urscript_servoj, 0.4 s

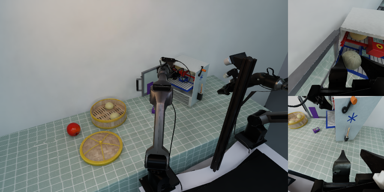R joints 4 42 -28 12 34 -17, 224 -254 202, 72 19 -66, 26 -96 0, 52. L joints -35 126 -114 -25 29 31, 501 -86 200, 55 -61 -57, -75 -67 0, 52. Camera -441 580 841, 73 -37 -58, -45 -89 0
servoj([0.0633, 0.7245, -0.4903, 0.2134, 0.6005, -0.3008]) # right
rq_move(120) # right
servoj([-0.6100, 2.2021, -1.9819, -0.4383, 0.4997, 0.5356]) # left
rq_move(118) # left

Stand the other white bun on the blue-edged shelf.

rq_move(119) # right
servoj([-0.6204, 2.2118, -1.9973, -0.4486, 0.5001, 0.5488]) # left
rq_move(123) # left
